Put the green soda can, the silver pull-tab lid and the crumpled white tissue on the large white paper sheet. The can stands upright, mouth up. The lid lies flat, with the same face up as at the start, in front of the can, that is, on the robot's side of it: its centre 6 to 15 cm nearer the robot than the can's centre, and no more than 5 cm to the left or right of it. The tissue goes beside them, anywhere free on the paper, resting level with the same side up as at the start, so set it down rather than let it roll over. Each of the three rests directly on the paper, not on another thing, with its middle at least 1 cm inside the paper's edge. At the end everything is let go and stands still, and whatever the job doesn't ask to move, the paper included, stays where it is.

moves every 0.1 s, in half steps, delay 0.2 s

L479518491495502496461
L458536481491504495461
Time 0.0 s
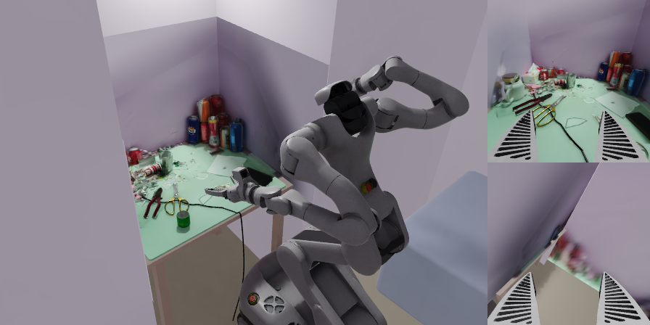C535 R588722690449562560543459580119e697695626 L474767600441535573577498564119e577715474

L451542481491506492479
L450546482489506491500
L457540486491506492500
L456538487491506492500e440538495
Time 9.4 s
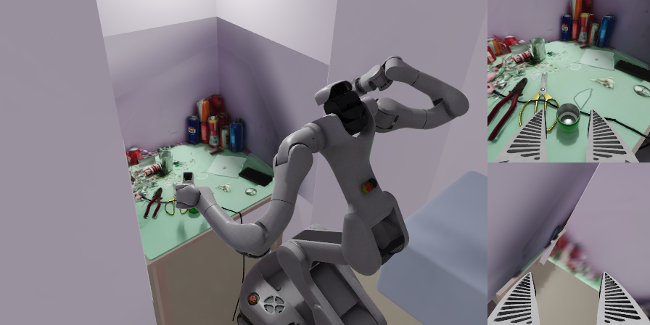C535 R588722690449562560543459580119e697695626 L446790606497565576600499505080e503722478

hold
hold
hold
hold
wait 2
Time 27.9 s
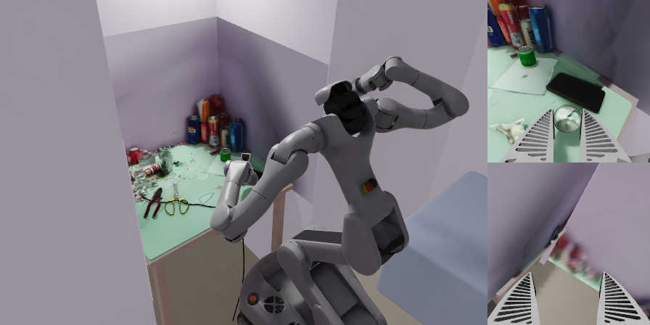C535 R588722690449562560543459580119e697695626 L506799651511568573599499486049e480730508

L466486573
L466490573500496500500
L463490573502494501500
L466492573
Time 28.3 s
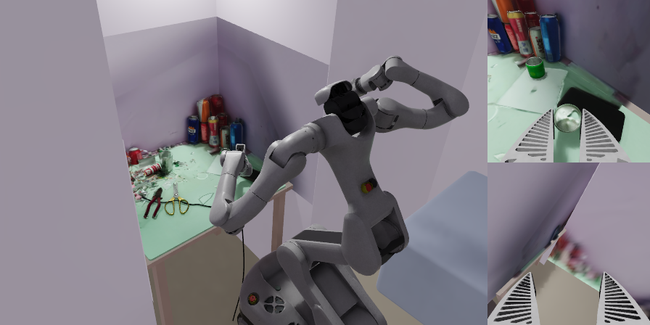C535 R588722690449562560543459580119e697695626 L500797665509567573599499489049e478736522

L466496573502496501500e484496567
L467496571500496500500e484492567
L468502567502494501500
L477512556
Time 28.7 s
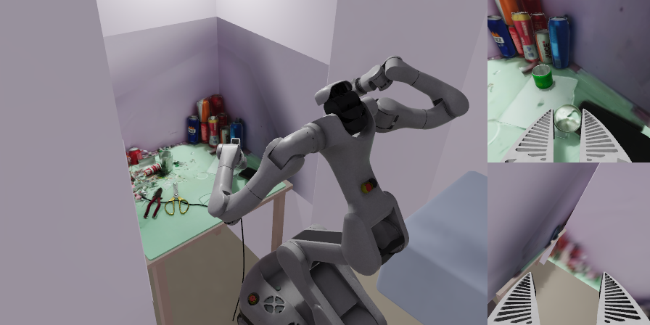C535 R588722690449562560543459580119e697695626 L493798678507568573600499492049e476738534

L480516546503496500500
L485512537
L494506523
L497510513
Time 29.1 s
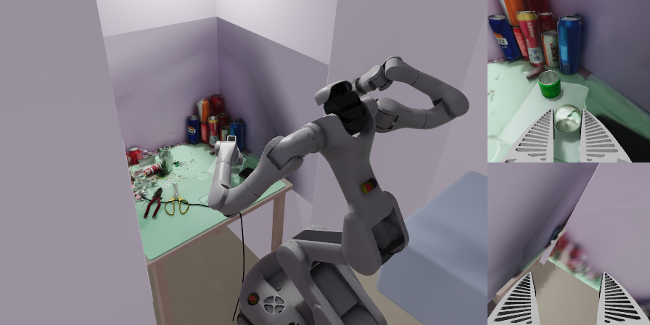C535 R588722690449562560543459580119e697695626 L488801688504567574600499495049e475738543

L499514507
L502516504
L502514504
L503514503
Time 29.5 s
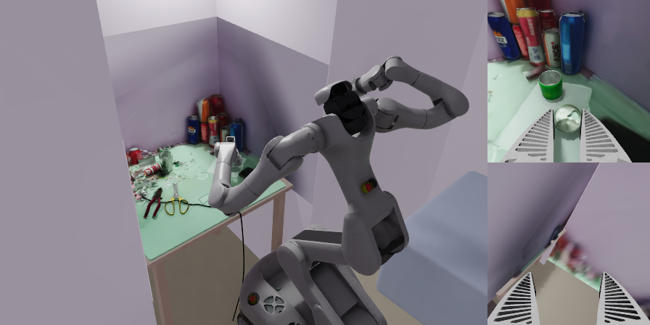C535 R588722690449562560543459580119e697695626 L487803690504567574600499495049e475738545

L503514503
L503514503
L503514503
L503510500
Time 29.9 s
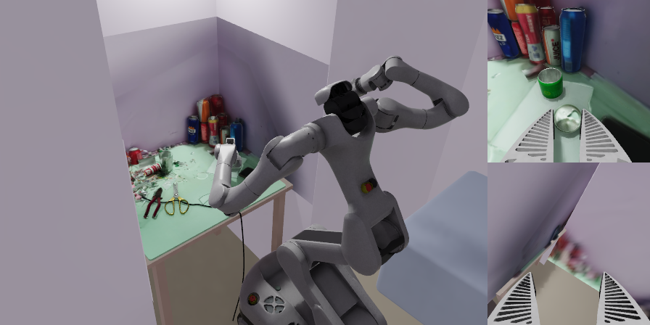C535 R588722690449562560543459580119e697695626 L487806691504567574600499495049e476738545

L503504500
hold
hold
hold
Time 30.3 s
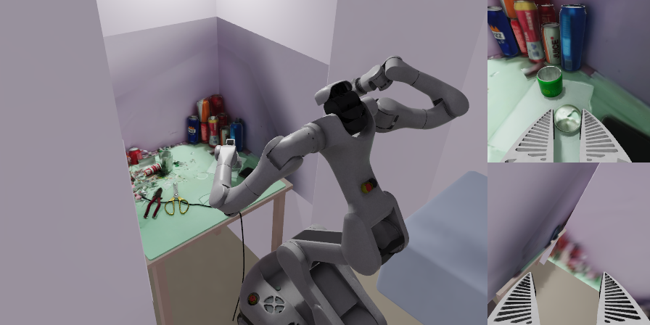C535 R588722690449562560543459580119e697695626 L487807691504567575600499495049e476738545

hold
L503502500500498500515
L503502500500498500515
L502500501500500500511
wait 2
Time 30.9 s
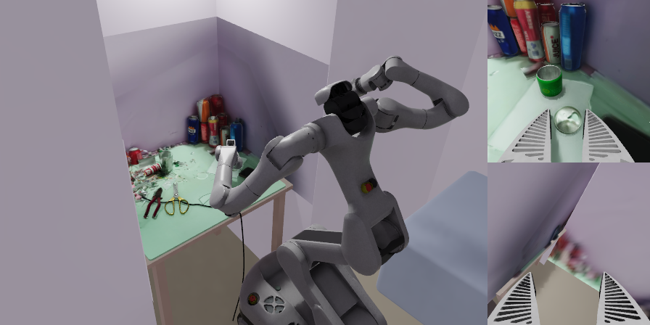C535 R588722690449562560543459580119e697695626 L488807691504567575600499495062e476739545

hold
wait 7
L497468485
L496436471
L501444464496516502500
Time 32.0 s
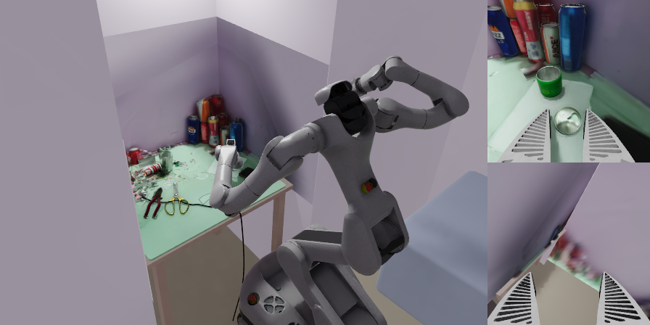C535 R588722690449562560543459580119e697695626 L487806691504567575600499495063e476738545

L505470463495532503500
L488474464495538506500
L478474467496538507500
L477480465498538506500
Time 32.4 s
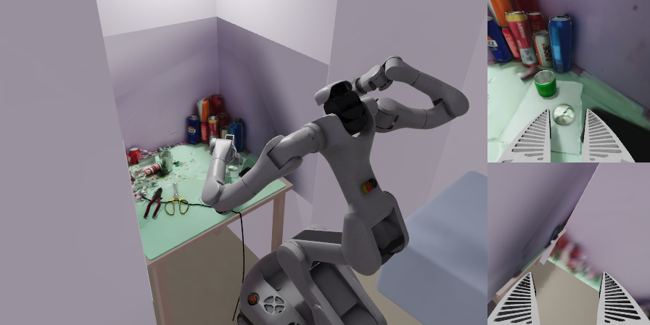C535 R588722690449562560543459580119e697695626 L489798683515569571598499480063e470730541

L478482467499536507500
L480486465498536506500
L484488466498538506500
L483490468498538506500
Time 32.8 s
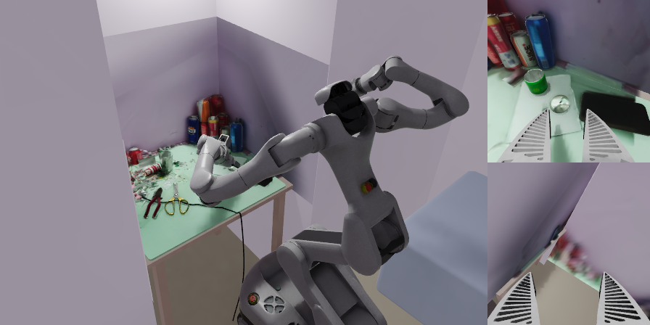C535 R588722690449562560543459580119e697695626 L487797675530572562589502454063e463717540

L487490469498540506500
L488492467498540506500
L491490470499540504500
L494492469497540503500
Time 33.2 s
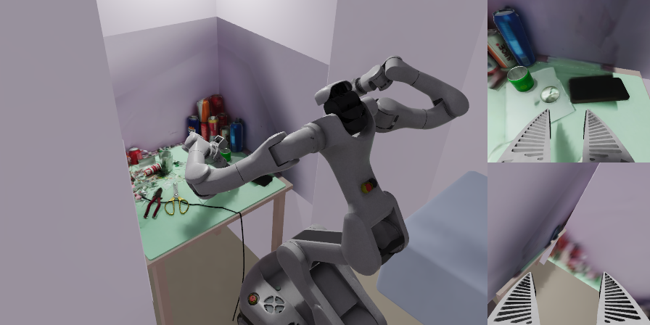C535 R588722690449562560543459580119e697695626 L485797666543576549573503431063e461710544

L495494468497540503500
L495496468499540504500
L495498468498540506500
L500496484499524504500e498470537
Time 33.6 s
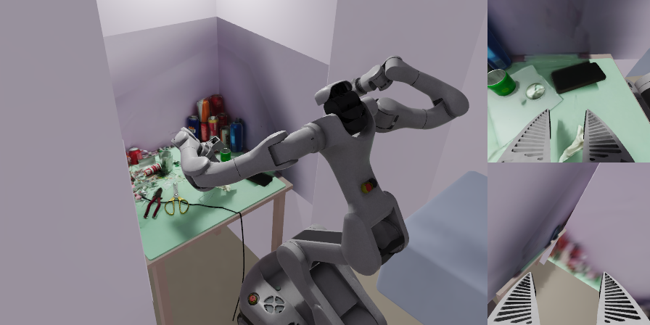C535 R588722690449562560543459580119e697695626 L483798658553578533551502414063e460707551

L496490492500520503500
L494488485502524501500
L493486486502526501500
L493480502503514503500
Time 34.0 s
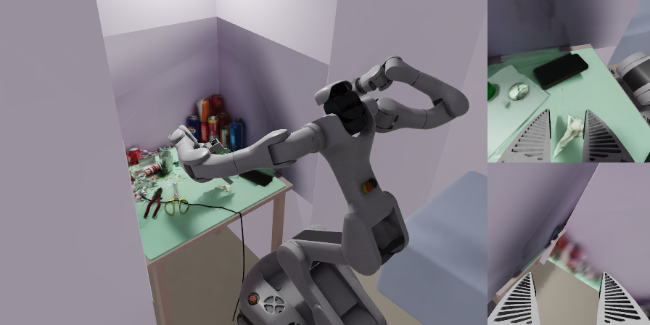C535 R588722690449562560543459580119e697695626 L483800652556580520534500406063e460702559

L494478508503512503500
L503492497502514501500
L500490500502514501500
L504490498501512498500
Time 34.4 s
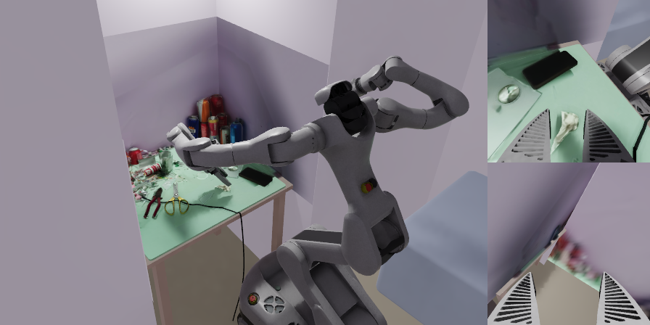C535 R588722690449562560543459580119e697695626 L482800649557582513523499403063e461695567

L501490498502512501500
L501490498502514501500
L504490498501510498500e513482534
L501486508503506500500
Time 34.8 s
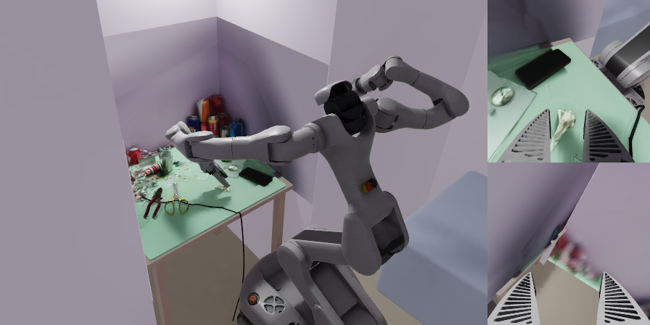C535 R588722690449562560543459580119e697695626 L481800647557582507515498401063e463691573

L502490510
L506494505
L507496504
L506496502
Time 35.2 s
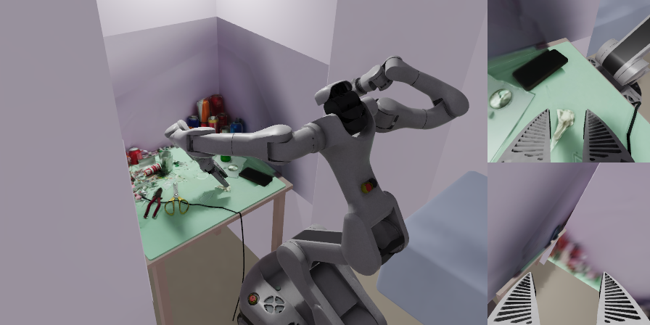C535 R588722690449562560543459580119e697695626 L481800647556582506511499401063e465690577

L506498502
hold
hold
hold
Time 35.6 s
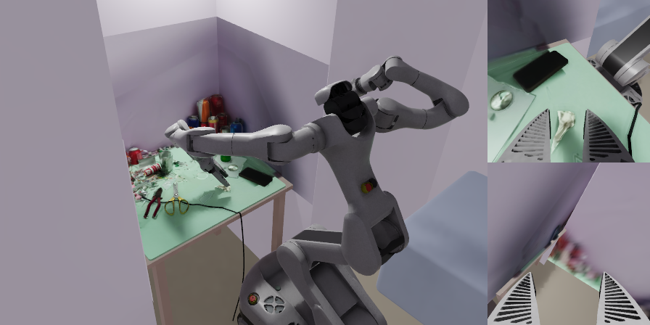C535 R588722690449562560543459580119e697695626 L481799647557582506511499401063e465690577

hold
L504518501
L507532501500504500500
L509534502
L506524499
L503522500e514506524
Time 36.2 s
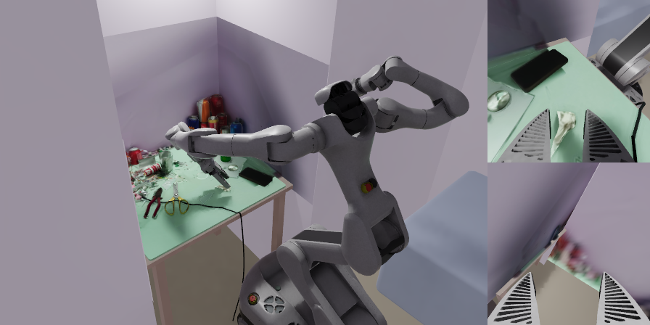C535 R588722690449562560543459580119e697695626 L482802648557582505510499400063e466692579

L500520503502502501500e517504527
L500508513
L501508511
L502512504
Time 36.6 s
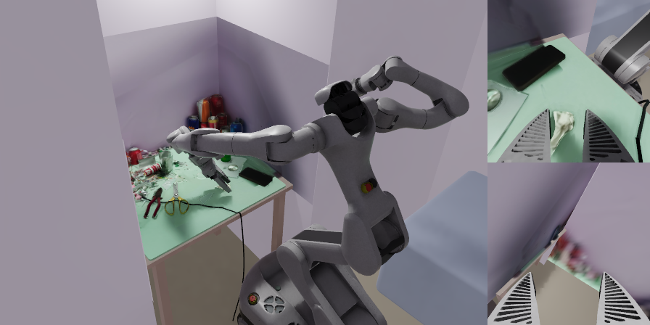C535 R588722690449562560543459580119e697695626 L483807647557582504508499400063e468694583

L503514503
L503512503e513508519
L502510501e515506520
L497498510
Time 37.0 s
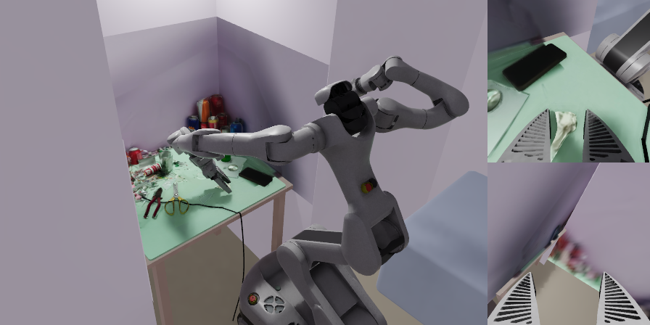C535 R588722690449562560543459580119e697695626 L484809647558582504508499400063e469695584

L497498510
L498500506
hold
hold
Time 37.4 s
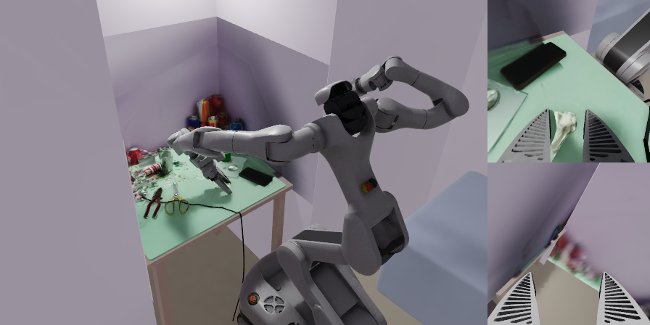C535 R588722690449562560543459580119e697695626 L484810647557582504508499400063e471695587

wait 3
L500500500500502500495
L500500500500502500495
L501500498498500499490
L501498498498500499490
L500500500499500502490
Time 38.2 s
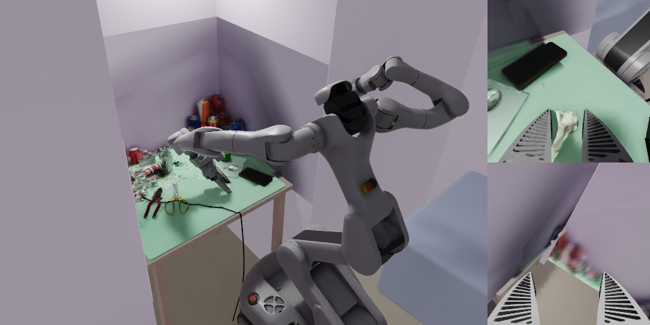C535 R588722690449562560543459580119e697695626 L484810648557582505508500400056e471696587

L500500500500500500490
L496500499500500500490
L497502497499500502490
L503500500500502500490
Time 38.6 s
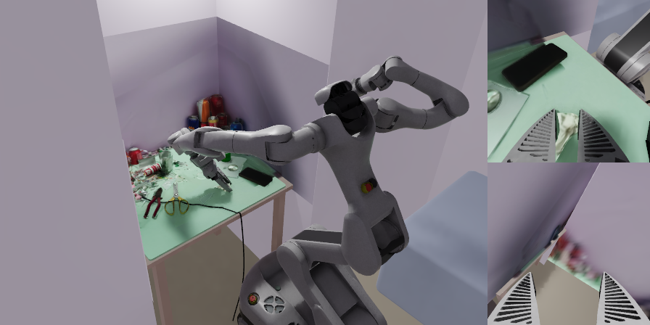C535 R588722690449562560543459580119e697695626 L484810648557582504508500400039e472696587

L499500502500500500490
L498500499500500500490
L503500500500500500495
L500500500500500500490
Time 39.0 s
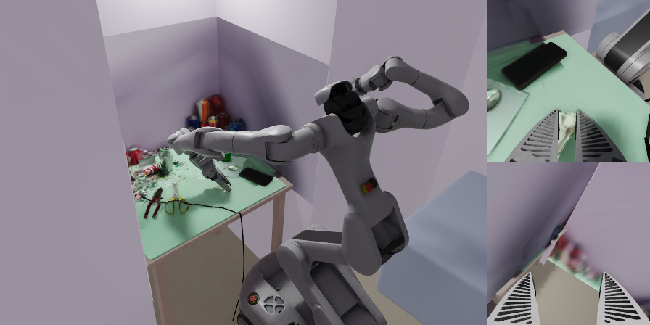C535 R588722690449562560543459580119e697695626 L484810648557582504508500400028e472696587

L496500499500500500495
L498500499500500500495
L503500500500500500495
L502500501500500500505
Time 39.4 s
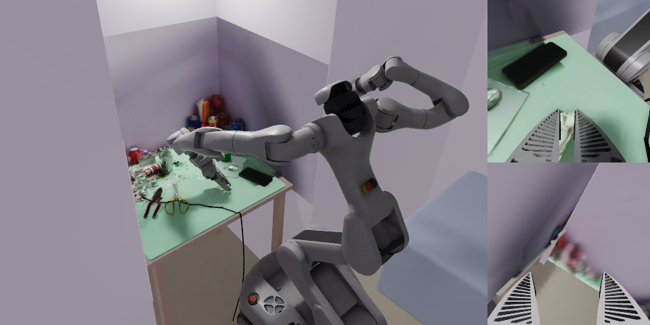C535 R588722690449562560543459580119e697695626 L483810648557582504508500400025e472696587

hold
hold
hold
hold
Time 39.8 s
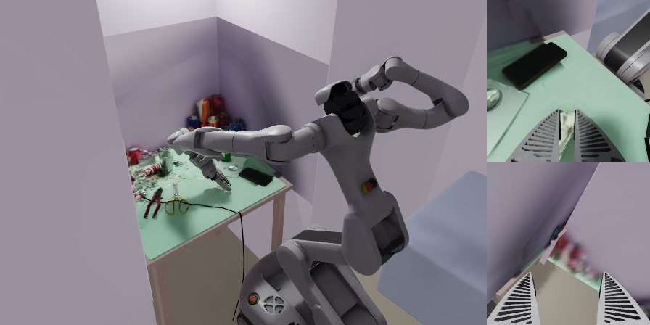C535 R588722690449562560543459580119e697695626 L483810648557582504508500400025e471695587

L500474503500496500500
L499446507500492500500
L487438528502478501500
L482446544502466501500
L480458556502460501500
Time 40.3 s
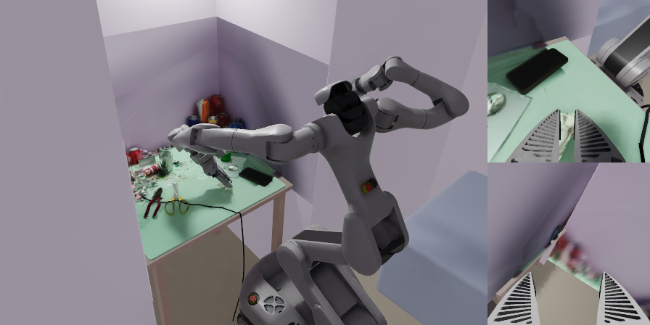C535 R588722690449562560543459580119e697695626 L485804649557582506512499401025e469690584

L478468562502460501500
L478480565500462500500
L481488564500462500500
L484492567500462500500
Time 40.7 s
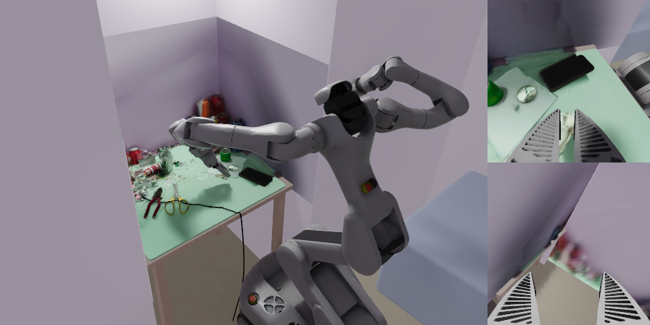C535 R588722690449562560543459580119e697695626 L481797660553582521537499407025e465680578

L484492567500462500500
L481494567500460500500
L484494567500462500500
L484496564500462500500
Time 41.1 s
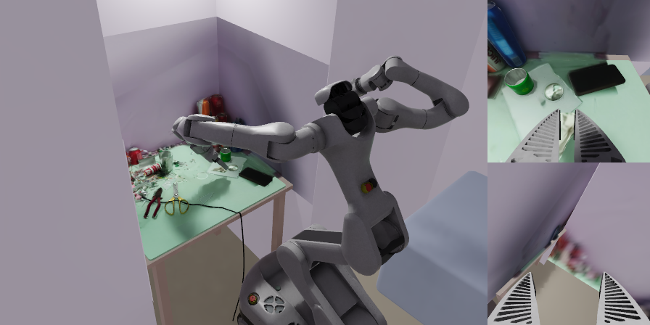C535 R588722690449562560543459580119e697695626 L478796673546582535561499421025e465678578

L485498563500462500500
L486506561499462502500
L487512559499464502500
L496512533498480499500
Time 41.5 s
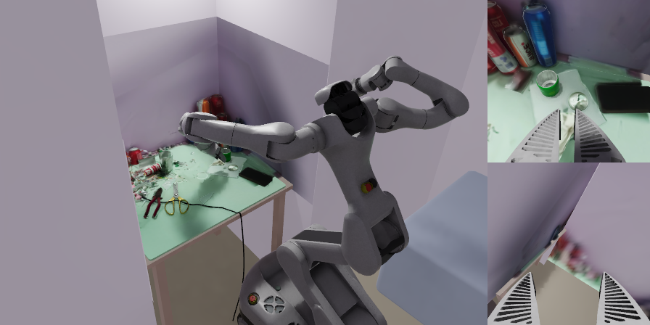C535 R588722690449562560543459580119e697695626 L474795687535582546580500441025e466677580

L495520525498482499500e502522507
L489524530500476500500e501524506
L492534522497476500500
L497522510497486500500
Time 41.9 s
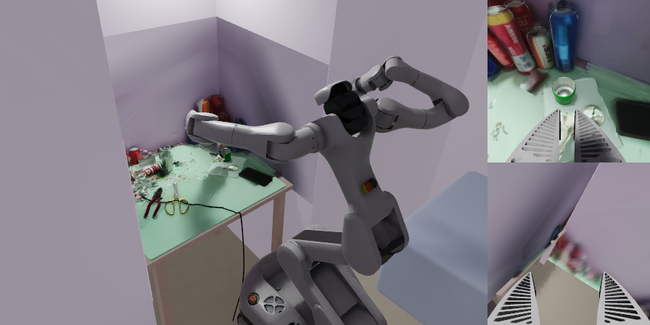C535 R588722690449562560543459580119e697695626 L473797695526581552589500455025e468679582

L499518507500494500500
L497520503
L499518504
L498514506
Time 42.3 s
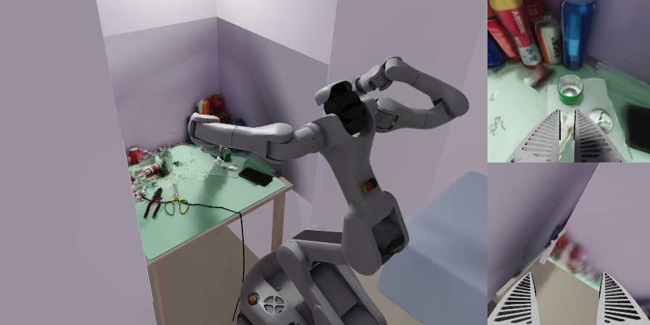C535 R588722690449562560543459580119e697695626 L472802697522582553593499463025e469682584

L498512506
L499512504500498500500
L497512503
L497510503
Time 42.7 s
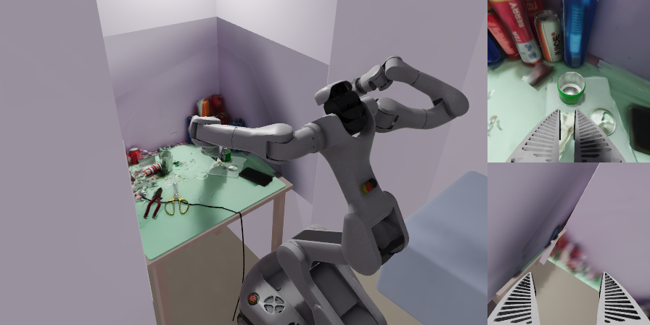C535 R588722690449562560543459580119e697695626 L472805698521582553593499464025e469684585

L499506504
L499502504
L497500503
L497498503
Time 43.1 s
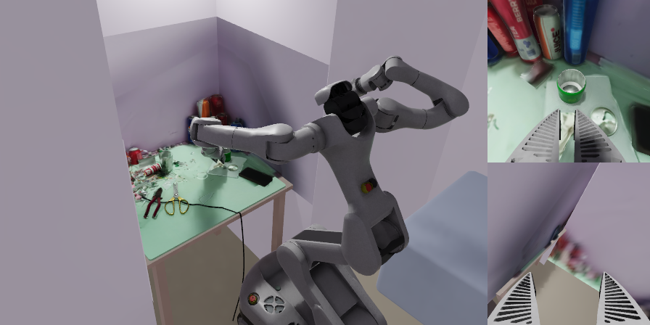C535 R588722690449562560543459580119e697695626 L472807698521582553593499464025e470685586

L497498503
L497498503
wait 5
L500500500500498500532
L500500500500498500532
L504500498500500500520
hold
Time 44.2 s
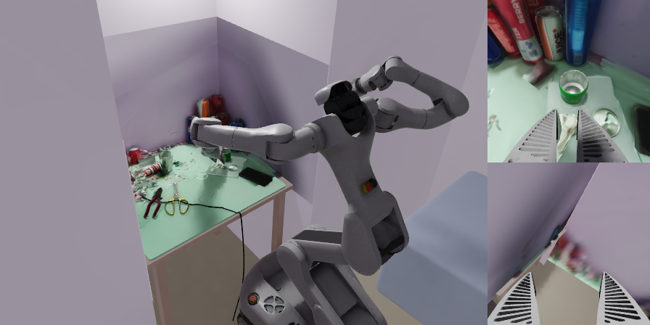C535 R588722690449562560543459580119e697695626 L471807699521582554594500465044e470685586

hold
hold
hold
L497474495
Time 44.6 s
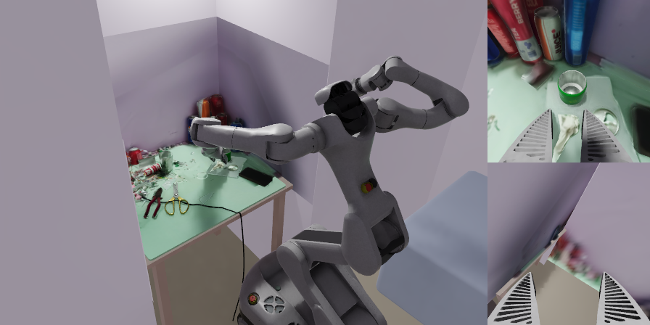C535 R588722690449562560543459580119e697695626 L472807699521582554594500465055e469685585

L495448491
L490422484
L487410479
L482404475
L482404472
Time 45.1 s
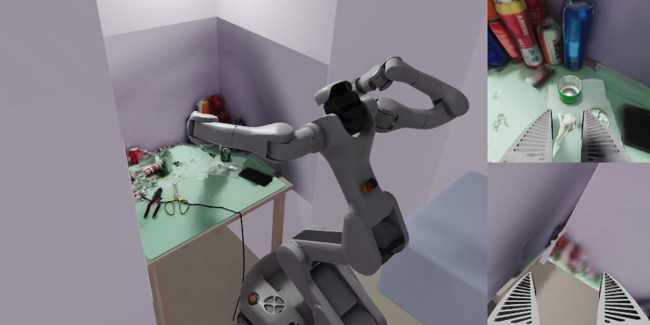C535 R588722690449562560543459580119e697695626 L472797696521582553593499464055e467678581

L484414472e482466444
L487422471e482474446
L489466475
L492490491
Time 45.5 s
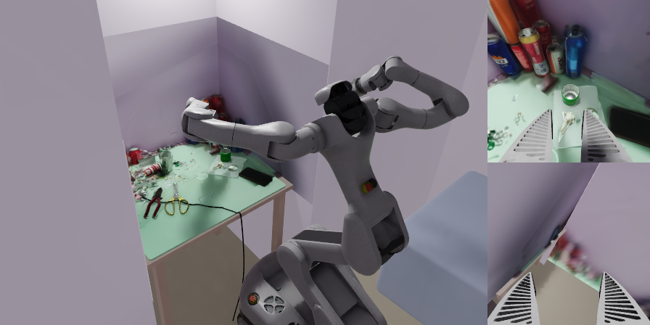C535 R588722690449562560543459580119e697695626 L469779691521582554594499465055e464669571

hold
hold
hold
hold
hold
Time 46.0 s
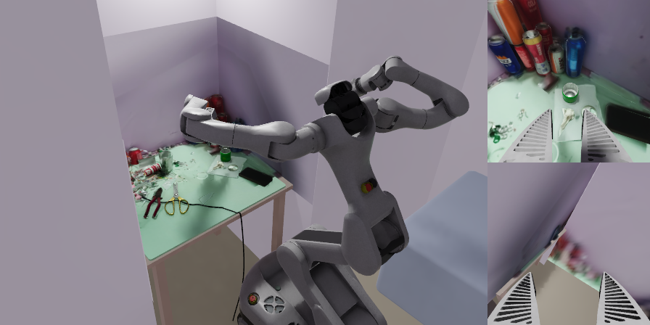C535 R588722690449562560543459580119e697695626 L468776688521582554594499465055e463668568

hold
hold
hold
hold
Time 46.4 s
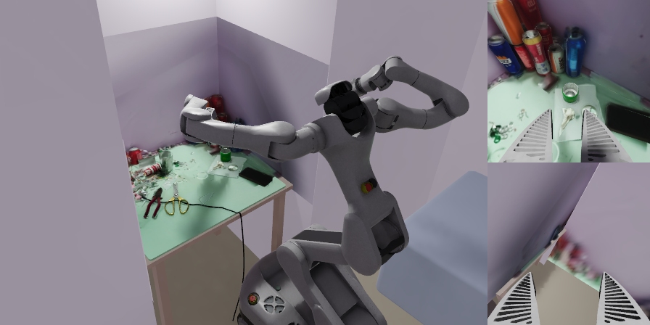C535 R588722690449562560543459580119e697695626 L468776688521582553594499465055e463668568

hold
hold
hold
hold
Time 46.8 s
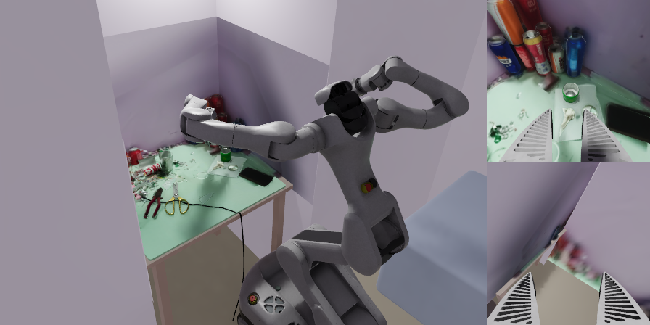C535 R588722690449562560543459580119e697695626 L468776688521582553594500465055e463668568

done
